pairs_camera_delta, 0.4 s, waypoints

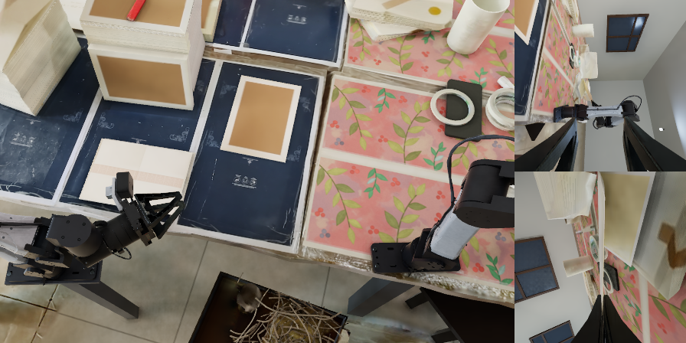R 620 94 929, 35 -59 73, -24 69 68, 2. L -155 58 848, 85 -47 24, 3 -43 -90, 44. Camera 1026, 1 -43 -90

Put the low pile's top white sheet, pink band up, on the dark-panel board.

R: position x=+22 y=-77 z=-91 rotation rx=-4.7 ry=-5.2 rz=-0.6 grip=-2 | L: rotation rx=-0.3 ry=-0.1 rz=-0.3 grip=-1
